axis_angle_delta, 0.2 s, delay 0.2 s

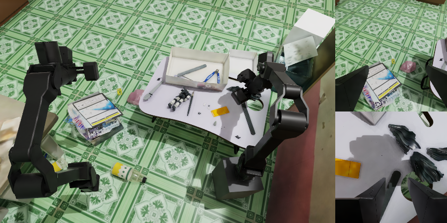R 332 -385 77, 24 4 -97, 43 -90 7, 32. L 357 306 289, 77 -3 -64, -3 -100 1, 86. Camera -177 6 873, 49 -3 -87, -7 -100 -1

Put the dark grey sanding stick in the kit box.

right position: -7.0 -1.3 -2.6; rotation: 0.13 0.19 -0.97 21.5; gripper: 3.2
left position: 0.0 0.0 0.0; rotation: -0.61 -0.31 0.73 0.1; gripper: 8.6
